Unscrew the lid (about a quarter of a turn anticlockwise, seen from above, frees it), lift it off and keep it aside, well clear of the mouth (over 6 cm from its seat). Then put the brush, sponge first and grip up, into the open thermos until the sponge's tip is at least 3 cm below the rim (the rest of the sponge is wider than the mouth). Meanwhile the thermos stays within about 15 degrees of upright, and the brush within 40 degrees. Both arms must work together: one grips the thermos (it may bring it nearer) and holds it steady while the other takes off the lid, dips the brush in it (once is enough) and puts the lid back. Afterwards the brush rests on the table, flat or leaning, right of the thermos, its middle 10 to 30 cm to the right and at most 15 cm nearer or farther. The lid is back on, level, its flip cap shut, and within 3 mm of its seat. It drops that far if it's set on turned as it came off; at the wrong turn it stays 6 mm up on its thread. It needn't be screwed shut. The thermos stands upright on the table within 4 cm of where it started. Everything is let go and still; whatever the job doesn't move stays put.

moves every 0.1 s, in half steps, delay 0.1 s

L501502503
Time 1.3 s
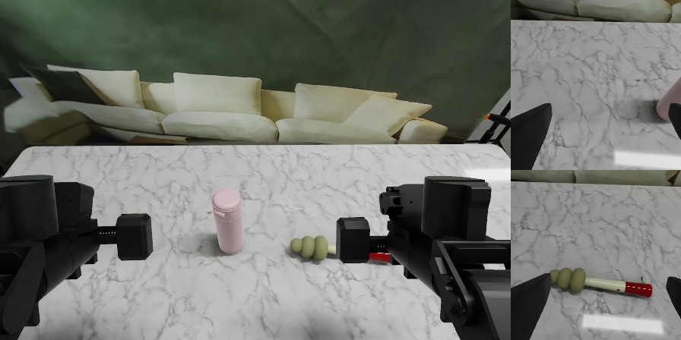C547 R551614323501564577600498500087 L435611324500563578600498502085

L504506510502502501500
L507512520503504499500
L511520531503506497500
L516526539505508498500
L520534545507508499500
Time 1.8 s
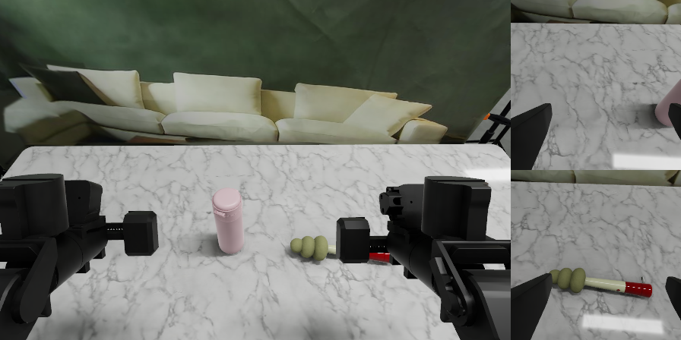C547 R551614323501564577600498500086 L437614328503562579600497499085

L525538549508510497500
L529544551510512498500
L531550550510514498500
L535554547510514498500
L538556544512514496500
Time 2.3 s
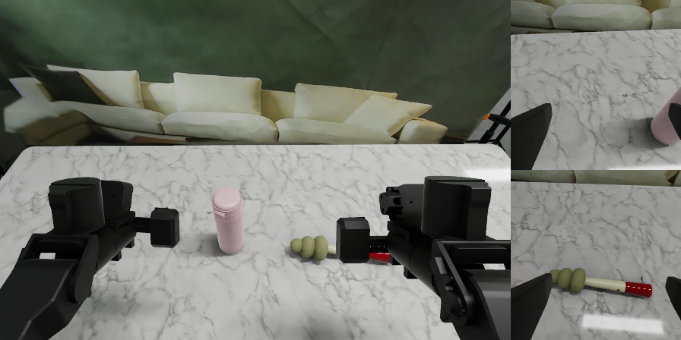C547 R551614323501564577600498500086 L444625340512556582599496489085

L539560538512516496500
L541562532512516496500
L542562524512516496500
L541562517514516497500
L540562508512518498500
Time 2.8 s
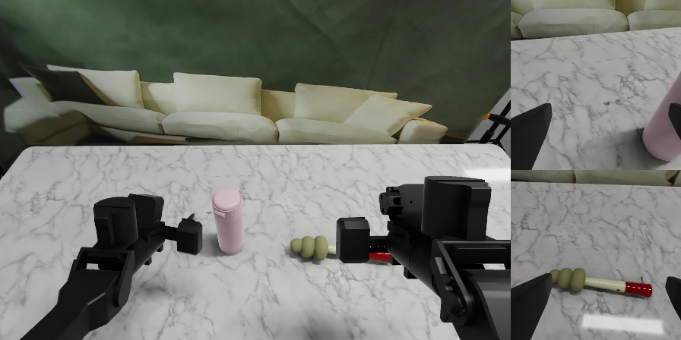C547 R551614323501564577600498500086 L454641349525546585597494475085

L539560499512516498500
L538552492512516496500
L536550487512516496500
L533542483512516498500
L528540479512514498500
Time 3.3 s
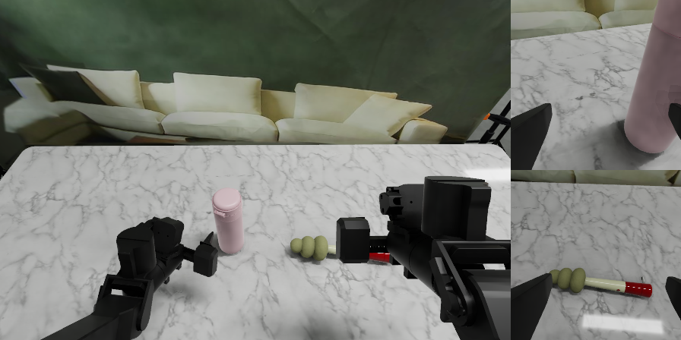C547 R551614323501564577600498500086 L463655348538537585592496461085

L525534476512512498500
L523528475510510498500
L521522476509510499500
L516518476506510500500
L512514481504508500500
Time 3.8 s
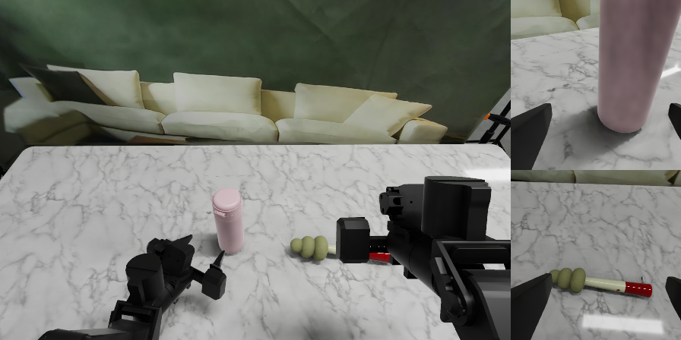C547 R551614323501564577600498500086 L469662342547529583587498452085

L509512484503504499500
L506506492
L502502496
hold
hold
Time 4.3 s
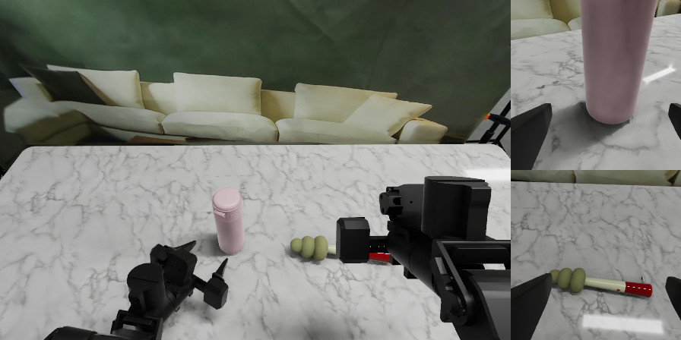C547 R551614323501564577600498500086 L471664339550527582586499449085

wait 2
L506502511502502501500
L524508536500506500500
L545512564500508500500
L559518578500510500500
L555520570500508500500
L538516548
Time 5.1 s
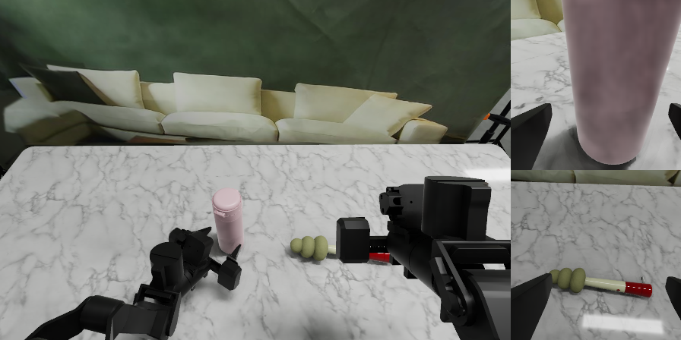C547 R551614323501564577600498500086 L480667352554527580583499444085

L516508519
L502504505
hold
hold
hold
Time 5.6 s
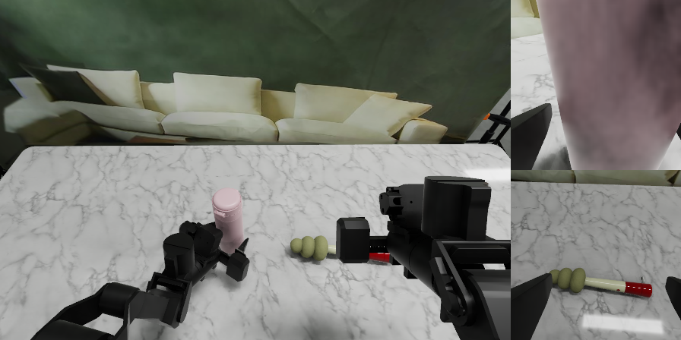C547 R551614323501564577600498500086 L483669356555528579582499443085

hold
L502498501500502500461
L503498499500502500461
L500500500500500500475
L498500499500500500486
L500502500500500500486
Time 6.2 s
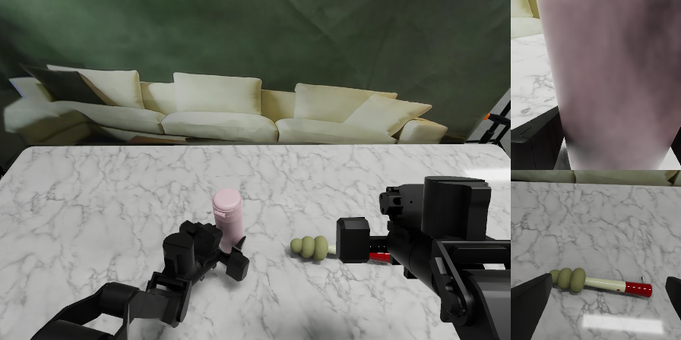C547 R551614323501564577600498500086 L484669356555527579582499443061

L500500500500500500486
L508480486500504500490
L517462470500508500490
L524456458502510501490
L526460452503512499490
L517476470503508499490
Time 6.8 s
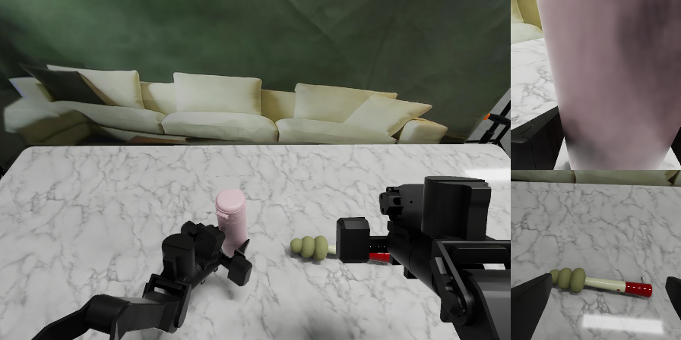C547 R551614323501564577600498500086 L487663350559528576579499439061

L506490492
hold
hold
hold
hold
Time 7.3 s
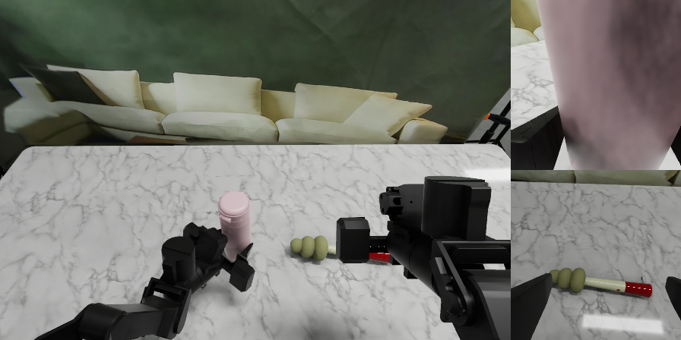C547 R551614323501564577600498500086 L488661347561527574578499437061

L510518487500504500490
L525554461500510500490
L527564451500512500490
L515536469500506500490
L502504494
L500504500
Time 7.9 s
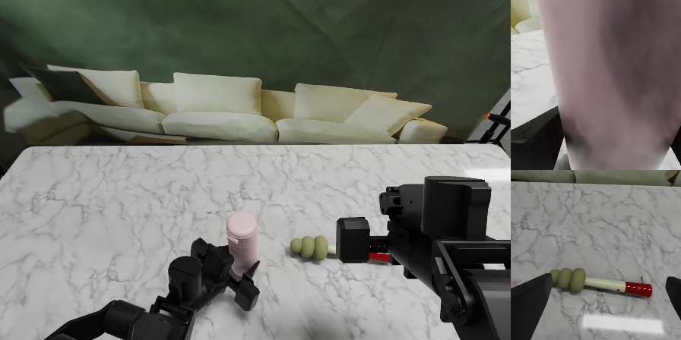C547 R551614323501564577600498500086 L493669341566526571574499432061

L500504500
L498506499
L498504499
L501504498
hold
R494500504
R477498514494500504500
R454498527488502508500
R428498537483504510500
R406502543481504509500
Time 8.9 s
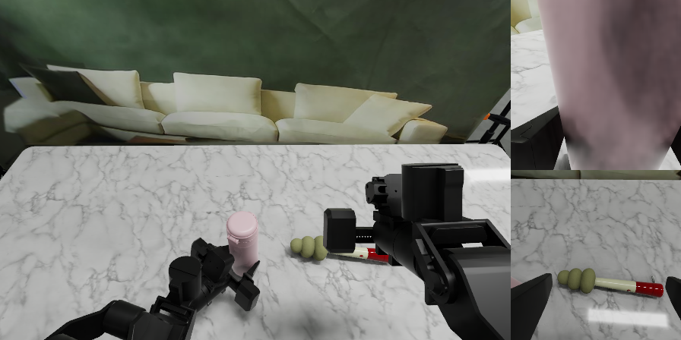C547 R545614327499568573600502500086 L493669341565526571574499432061

R388508540480504507500
R373514534479506504500
R366520525480506501500
R365524513484506498500
R374526502488504497500
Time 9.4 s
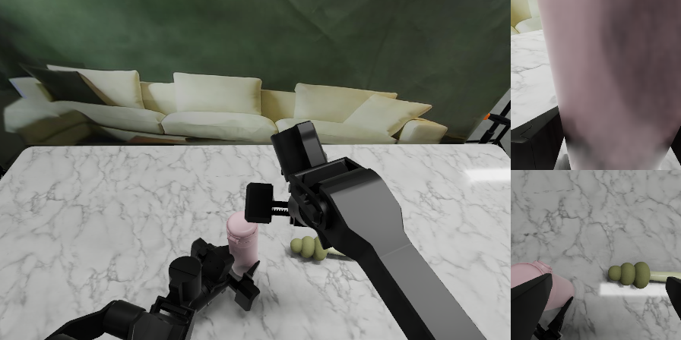C547 R514618335501580560600503495086 L493669341565526571574499432061

R390524494493504497500
R416520489495502496500
R449512492
R479504498
R496498500
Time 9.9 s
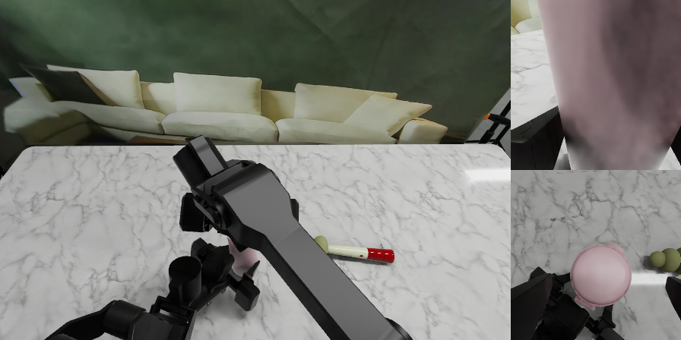C547 R493623333505583556600499492086 L493669341565526571574499432061

hold
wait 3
R500520506497508501500
R495572522492524503500
R498612532490538502500
R499602523491532501500
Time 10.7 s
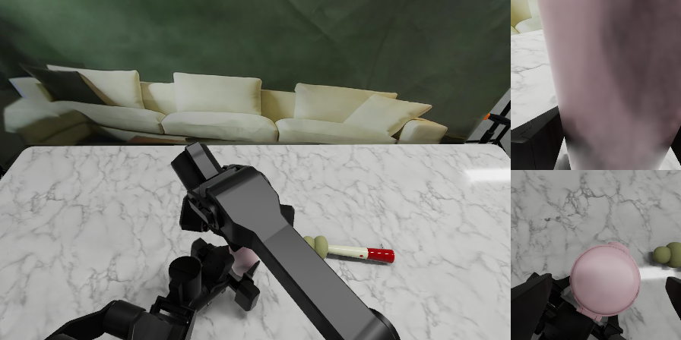C547 R492628335508584554599500486086 L493669341565526571574499432061

R502548510496516500500
R499508502
hold
hold
hold
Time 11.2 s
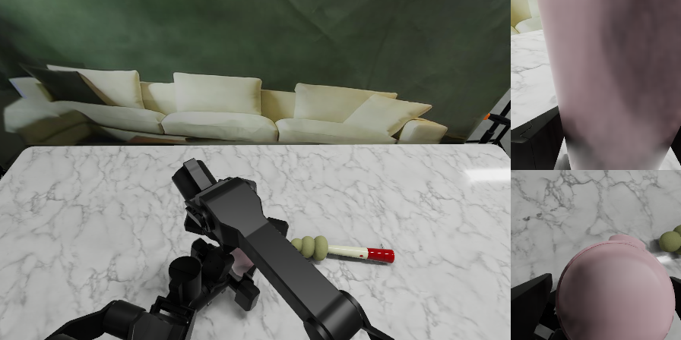C547 R493641338515586549596499471086 L493669341565526571574499432061

hold
R502500501500500500460
R500500500500500500460
R500500500500500500474
R501500498500500500485
R501500498500500500486
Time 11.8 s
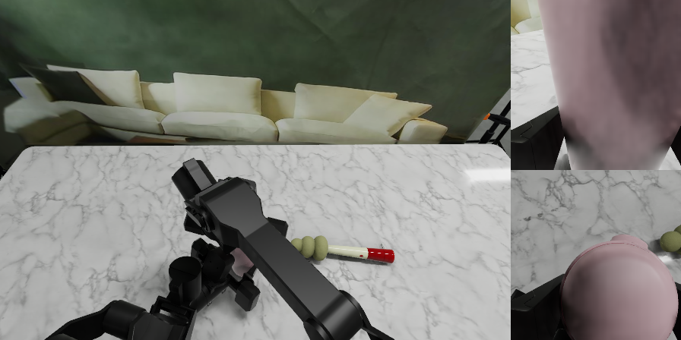C547 R492641338515586549596500471061 L493669341565526571574500432061

R500500500500500500486
R500502500500488500490
R498500499501476498490
R498500499501466498490
R498500499501462498490
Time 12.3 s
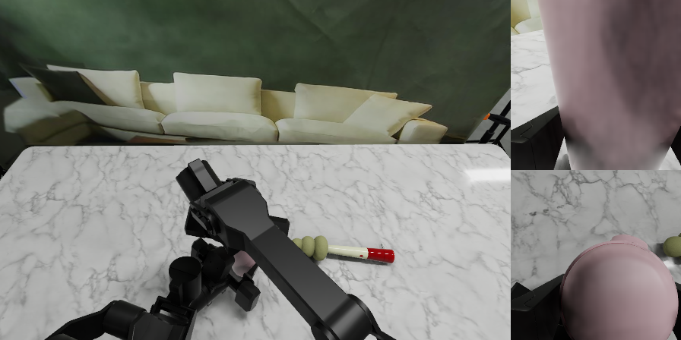C547 R492641338510586551598500481061 L493669341565526571574500432061

R498500499501462498490
R498500499501462498490
R499502497501462498490
R497502497501460498490
R499502497501462498490
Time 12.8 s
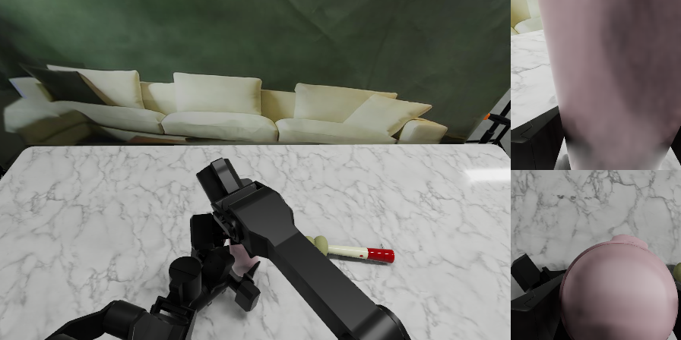C547 R492641338493586551599500515061 L493669340566526571573500432061

R499500497501462498490
R499500497501462498490
R499500497501462498490
R499502497501462498490
R499500497501460498490
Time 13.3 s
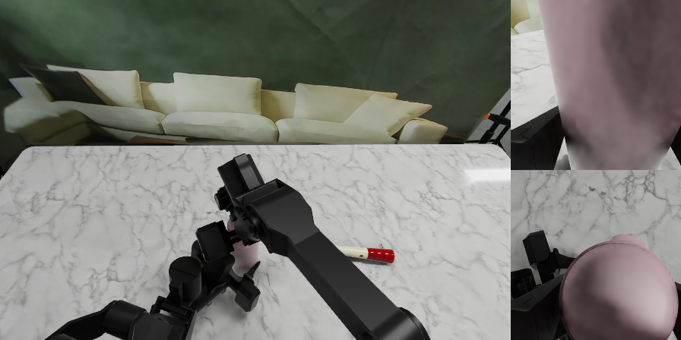C547 R491641338476586546588499547061 L493669340566526571573500432061

R502502496501460498490
R501502498500462500490
R499500497501462498490
R501500498501462498490
R501502498501462498490
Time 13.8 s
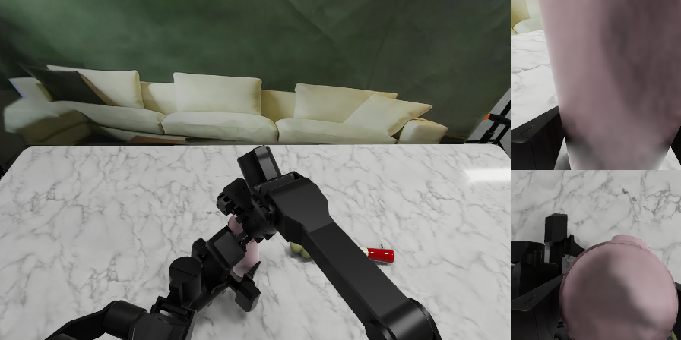C547 R491641337462586535567500574061 L493669340566526571573500432061

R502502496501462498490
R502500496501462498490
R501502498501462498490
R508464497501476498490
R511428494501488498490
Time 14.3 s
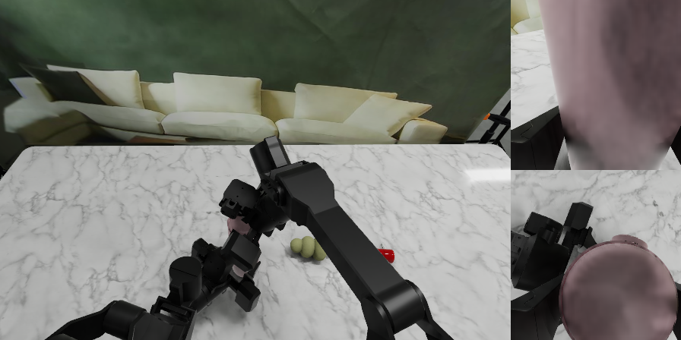C547 R490640337452585521540500592061 L493669340566526571573500432061

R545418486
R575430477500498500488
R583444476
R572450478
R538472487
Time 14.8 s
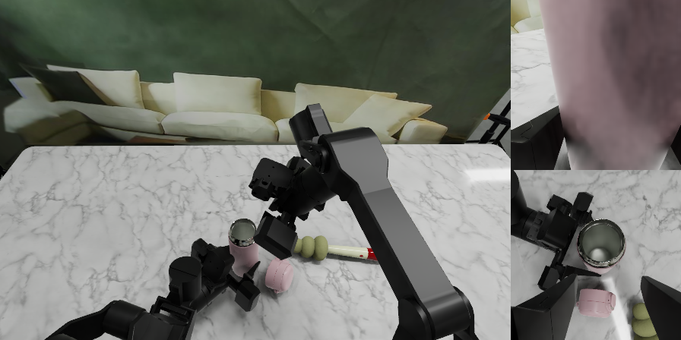C547 R505623333452586519537500593047 L493669340566526571574499432061

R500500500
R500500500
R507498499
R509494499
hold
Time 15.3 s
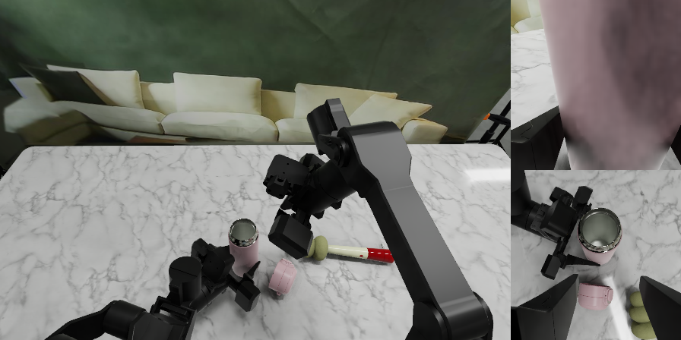C547 R509621332452586519537500593046 L493669340566526571574499432061

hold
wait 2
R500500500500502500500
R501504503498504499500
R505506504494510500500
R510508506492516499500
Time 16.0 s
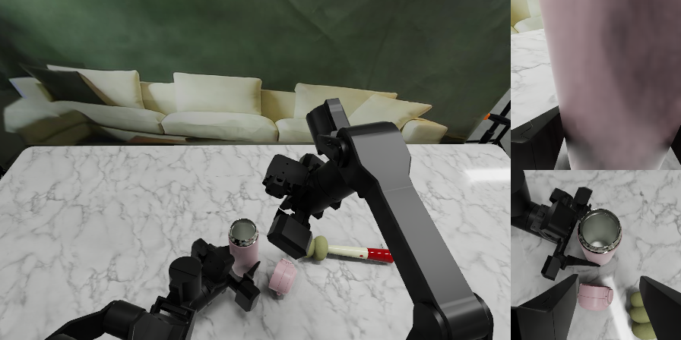C547 R509621332452586519538501592046 L493669340566526571574499432061

R514512508489522500500
R515516511487526499500
R517520511486530498500
R519522512483534499500
R523524514481538499500
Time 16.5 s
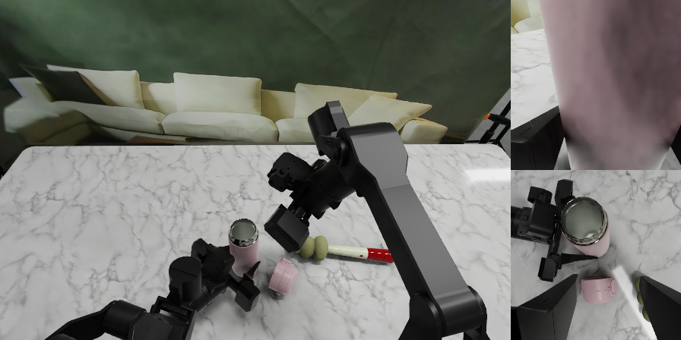C547 R512625334458588519557509581046 L493669340566526571574499432061

R524526514481542499500
R526526515481544499500
R529528514481548499500
R533530516479552498500
R533530514479554498500
